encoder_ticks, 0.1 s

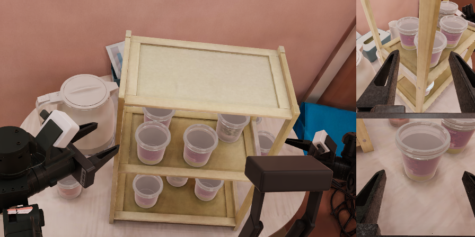R joints -16 132 -32 -70 69 -33, 395 -280 43, 55 80 -23, 82 -57 1, 89. L joints 11 60 -36 -16 -63 9, 234 199 332, 60 -79 -14, -80 -60 -1, 59. Camera -250 218 954, 64 -19 -75, -14 -98 13
1864,3549,1688,1251,2833,1671,89,2174,2733,1644,1865,1330,2149,59

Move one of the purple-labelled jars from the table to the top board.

1867,3553,1680,1259,2834,1673,88,2174,2734,1644,1865,1330,2149,58
